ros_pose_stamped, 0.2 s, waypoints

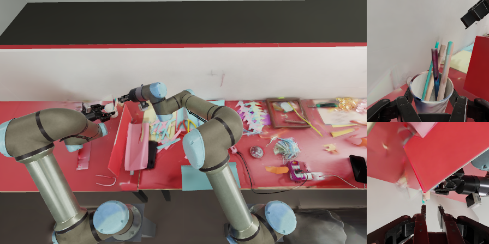R 610 396 183, 28 79 -55, -74 54 40, 24. L 622 500 58, 62 -67 -40, -73 -68 0, 67. Camera -86 38 1041, 53 1 -85, 0 -100 -1
right_pose: {position: {x: 0.6103, y: 0.3962, z: 0.1828}, orientation: {x: -0.316, y: 0.820, z: 0.363, w: 0.309}}
right_gripper: {position: 0.0235}
left_pose: {position: {x: 0.6225, y: 0.5002, z: 0.0579}, orientation: {x: 0.768, y: -0.335, z: 0.501, w: 0.218}}
left_gripper: {position: 0.0668}

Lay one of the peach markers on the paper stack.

right_pose: {position: {x: 0.6129, y: 0.4018, z: 0.1728}, orientation: {x: -0.316, y: 0.820, z: 0.363, w: 0.309}}
right_gripper: {position: 0.0231}
left_pose: {position: {x: 0.6225, y: 0.5002, z: 0.0581}, orientation: {x: 0.768, y: -0.335, z: 0.501, w: 0.218}}
left_gripper: {position: 0.0271}
